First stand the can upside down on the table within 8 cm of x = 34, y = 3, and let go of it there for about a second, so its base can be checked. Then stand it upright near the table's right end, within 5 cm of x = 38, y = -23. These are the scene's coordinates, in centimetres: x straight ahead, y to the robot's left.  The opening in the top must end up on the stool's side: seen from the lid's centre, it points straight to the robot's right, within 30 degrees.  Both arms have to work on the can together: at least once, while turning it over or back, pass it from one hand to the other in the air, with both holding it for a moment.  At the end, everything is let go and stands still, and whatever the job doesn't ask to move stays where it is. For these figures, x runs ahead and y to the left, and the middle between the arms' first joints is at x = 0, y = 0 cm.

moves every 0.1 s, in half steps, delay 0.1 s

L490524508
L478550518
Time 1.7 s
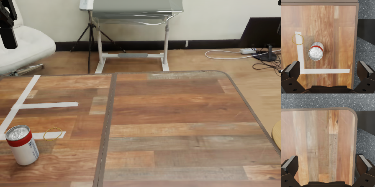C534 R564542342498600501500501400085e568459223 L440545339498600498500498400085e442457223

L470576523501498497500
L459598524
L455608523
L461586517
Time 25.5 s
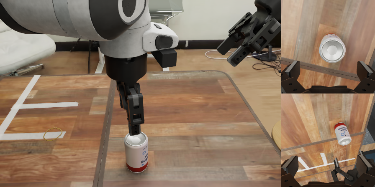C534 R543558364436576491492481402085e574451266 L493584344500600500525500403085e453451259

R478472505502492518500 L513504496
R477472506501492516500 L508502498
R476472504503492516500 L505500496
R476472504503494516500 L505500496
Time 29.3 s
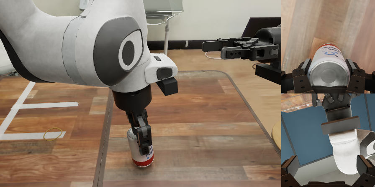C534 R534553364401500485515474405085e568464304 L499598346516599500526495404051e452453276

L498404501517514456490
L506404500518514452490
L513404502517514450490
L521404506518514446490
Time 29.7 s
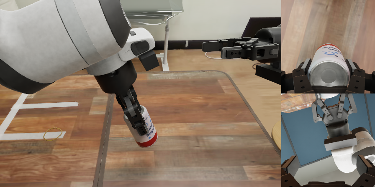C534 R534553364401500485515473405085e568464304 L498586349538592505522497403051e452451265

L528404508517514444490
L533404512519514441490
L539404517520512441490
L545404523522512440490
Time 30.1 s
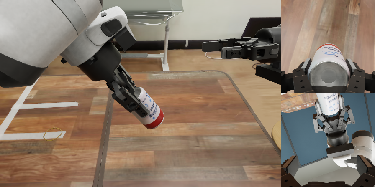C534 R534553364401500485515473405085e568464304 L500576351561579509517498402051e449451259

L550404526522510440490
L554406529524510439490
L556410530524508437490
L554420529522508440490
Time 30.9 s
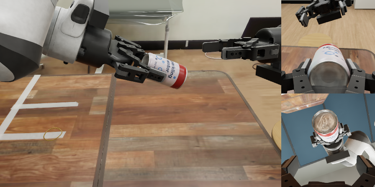C534 R534553364401500484515473405085e568464304 L510559358591540514513505401051e446451264

L534462520518502458490
L530464522518502458490
L528466520519500460490
L523470520516500465490
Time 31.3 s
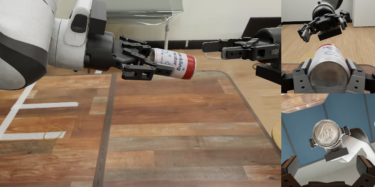C534 R534553364401500484515473405085e568464304 L514557359596524514512508401051e445452272

L523472518519498460490
L525470517519498456490
L520472517517498463490
L512478517513498475490
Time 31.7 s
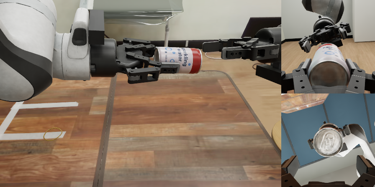C534 R534553364401500484515473405085e568464304 L517556359599508514513511401051e445453279

L508478516511496484490
L505472515511496488490
L506468511511496490490
L505468509510496491490
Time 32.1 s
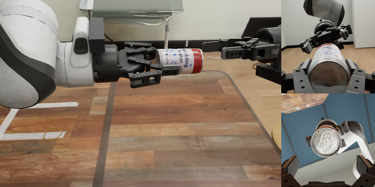C534 R534553364401500484515473405085e568464304 L517556360599504514514512402051e444455284

L504474507508498493490
L501484504505498496490
L500490500
L499496498
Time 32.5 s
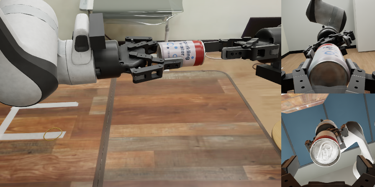C534 R534553364401500484515473405085e568464304 L518553362599500516515515402051e444455284

L499498496
L499498496
L499498496
L499500496
L498502494
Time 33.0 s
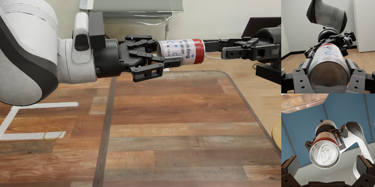C534 R534553364401500484515473405085e568464304 L518553362599500516516515402051e444455283

L498502494
L499502496
hold
hold
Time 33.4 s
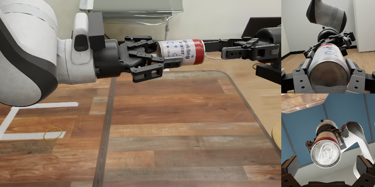C534 R534553364401500484515473405085e568464304 L517553361599500516516515402051e444455283

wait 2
R470500497
R440502497
R429502496
R421504497
R423504498497506499500
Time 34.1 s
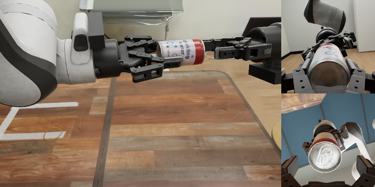C534 R528552363402500480519474405085e567463303 L517553361599500516516515402051e444454283

R446504501497510499500
R467504502497510499500
R483502506496512499500
R490502509496512499500
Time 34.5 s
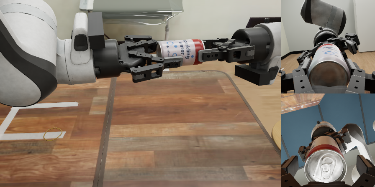C534 R522552362402500479520475405085e565462302 L517553361599500516516515402051e444454283

R490502509496512499460
R491504511496510499460
R492502507497508499460
R492502502497506499460
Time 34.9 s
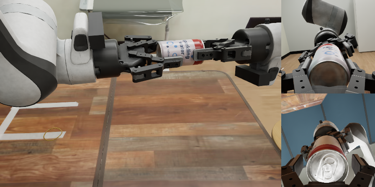C534 R522553363401500483516473405062e565462301 L517553361599500516516515402051e444454283

R494500502500502500460
R496498501500500500460
R496500501500500500460
R496500501500500500460
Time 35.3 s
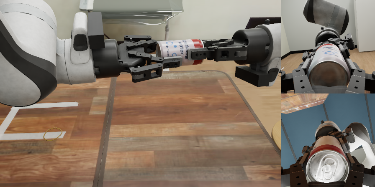C534 R521553363401500484515473405050e565462300 L517553361599500516516515402051e444454283

R496500501500500500460
hold
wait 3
L502502499500500500535
L502502499500500500535
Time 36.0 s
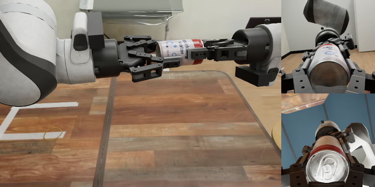C534 R521553363401500484515473405050e565461300 L517553361599500516516515402051e444454282

L492502496500500500535
L484502495500500500528
R515496501 L459502490500500500519
R527496504 L434504486500502500510
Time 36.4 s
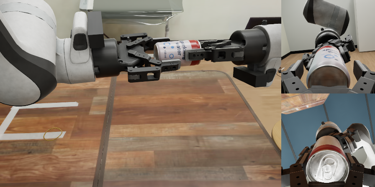C534 R520553363401501485515473405050e565461300 L516553362599501517516515402084e444454282

R537498505504500492490 L425502483
R546500504505498484490 L426500480
R555506501508496468490 L452498482
R563508494511494456490 L475498481
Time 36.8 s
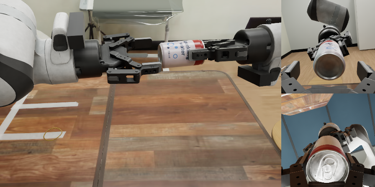C534 R524555364401506487511473404050e566460298 L506553361599501517517515403085e442454281

R566512491513494449490 L490498482
R565512487514494447490 L496498482
R561518480514492447490 L495500485
R559524474514492445490 L495500485
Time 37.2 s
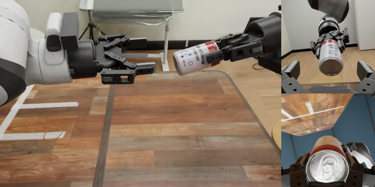C534 R533557365406532487505477403050e569456289 L506553361599501516516515403085e441454281

R556530471514492445490 L494500489
R555532469514492445490 L494500494
R553534470514492447490 L495500497
R553534470514492447490
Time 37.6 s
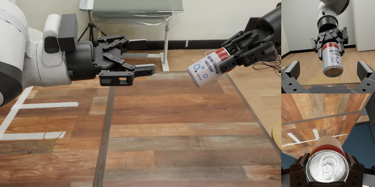C534 R540562363419557489502483402050e571453278 L505553359599500515515515402085e441454281

R551536470514490445490
R550538473512490446490
R548540474512490446490
R549542476512490446490
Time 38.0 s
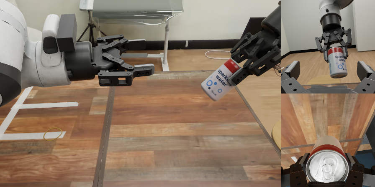C534 R547568360437577491500488401050e573451269 L505553359599500515515515402085e441454281

R549544476511490444490
R549546477511490444490
R548546478511490444490
R548548480511490444490
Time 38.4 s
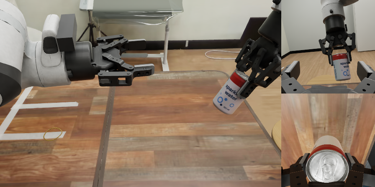C534 R552575358460591494500493400050e573451264 L505553359599500515515515402085e441454281

R547550482511490444490
R546552485511490444490
R541556489508490449490
R535558493508492453490
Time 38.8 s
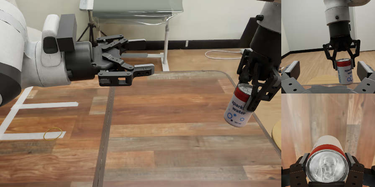C534 R556582355486599498502498400050e571450262 L505553359599500515515515402085e441454281

R528566497504490467490
R524572503502488480490
R523566505500488487490
R524562509499488490490
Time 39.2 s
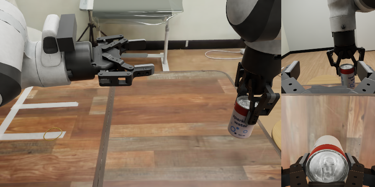C534 R557590353497600501504501400050e568451265 L505553359599500515515515402085e441454281

R522556510498486492490
R520550510498486492490
R518546511498486494490
R516536510498488494490
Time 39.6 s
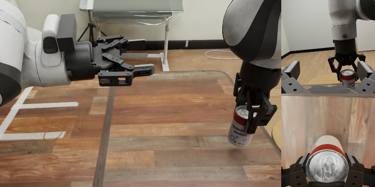C534 R558595354498600501506501400050e567451271 L505553359599500515515515402085e441454281

R516532510498488494490
R513530508497490497490
R513532508497490497490
R513534508497490497490
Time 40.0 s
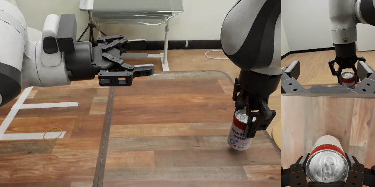C534 R558598353499600501507501400050e566452275 L505553359599500515515515402085e441454281

R514532510499490496490
R512526511499492496490
R511522509497492499490
R511516509497492499490
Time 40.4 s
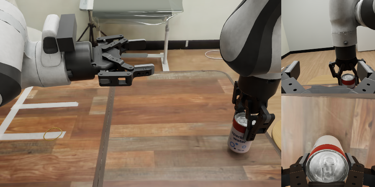C534 R559600354499600501507501400050e566452277 L505553359599500515515515402085e441454281

R509514510497492499490
R509514510497492499490
R509512510497494499490
R508510510
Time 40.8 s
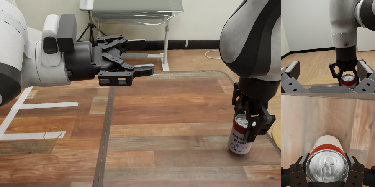C534 R559601353499600500510500400050e565452278 L505553359599500515515515402085e441454281

R506506511
R502502508
hold
hold
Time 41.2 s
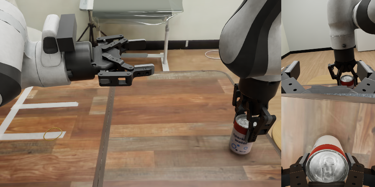C534 R560602355500600500511500401050e565453280 L505553359599500515515515402085e441454281

R497498497
R499498496
R499498496
R499498496
R499498496
R499498496
R499498496
R499498496
R499498496
R499498496
R501498496
R501498496
R501498496
R501498496
R499496498
R499496498
hold
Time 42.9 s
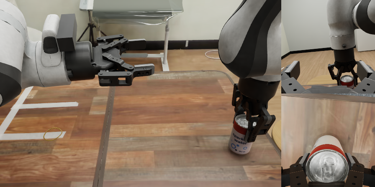C534 R560602355500600500511500401050e565453280 L505553359599500515515515402085e441454281

hold
hold
hold
hold
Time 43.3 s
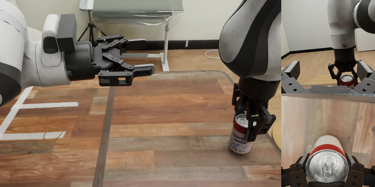C534 R560602355500600500510500401050e565453280 L505553359599500515515515402085e441454281

R500506500
R500512500
R500514500
R501516502
R501516504
R501516504
R500514506
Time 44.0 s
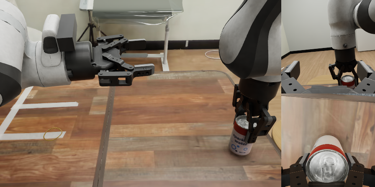C534 R560602354499600499510499400050e565453280 L505553359599500515515515402085e441454281

R500514506
R500512506501498497535
R500512506501498497535
R501512508502498499535
R501510508502498499527
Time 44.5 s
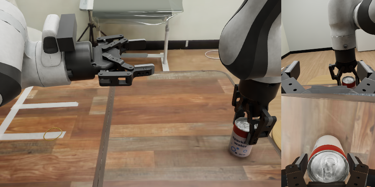C534 R560603354500600499510500401067e565453280 L505553359599500515515515402085e441454281

R500484506501498497518
R499456504499498498509
R499418504
R500388500
